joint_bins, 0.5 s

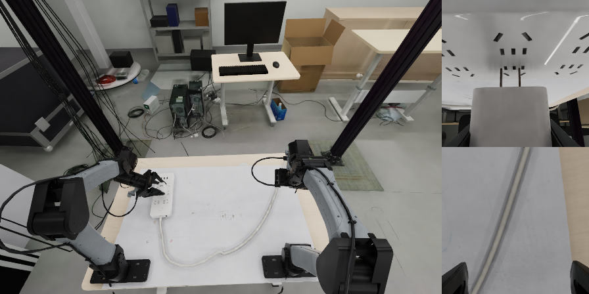R joints -3 71 60 -60 3 5, 265 -332 151, 33 -7 -94, -15 -99 2, 74. L joints 1 98 59 -50 45 -93, 293 198 80, 4 -71 -71, 100 6 -1, 47. Camera -104 -65 803, 66 0 -75, -2 -100 -1

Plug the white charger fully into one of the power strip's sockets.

128 128 128 128 128 128 194 127 130 130 128 127 127 4
